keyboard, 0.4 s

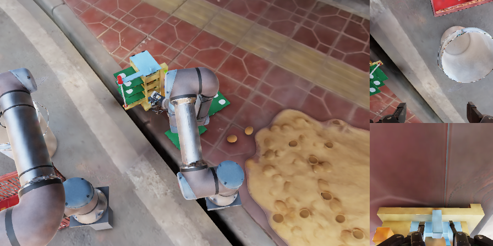R -89 1358 987, -40 71 58, -83 0 -56, 36. L -623 784 624, -8 87 49, -99 0 -16, 88. Camera 1546, 5 85 52, 100 -6 0

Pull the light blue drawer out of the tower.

R> d1 r1 s1 x36
